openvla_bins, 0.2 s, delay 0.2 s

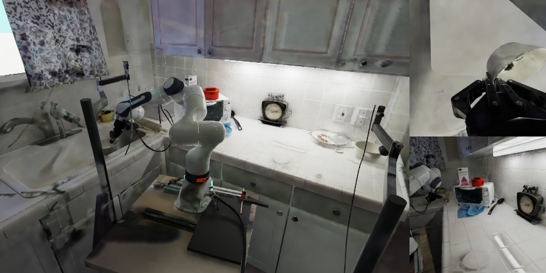R -636 33 1559, -47 86 18, -14 13 -98, 7. Camera 676, 0 -90 -44

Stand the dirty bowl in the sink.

118 146 129 128 127 127 0
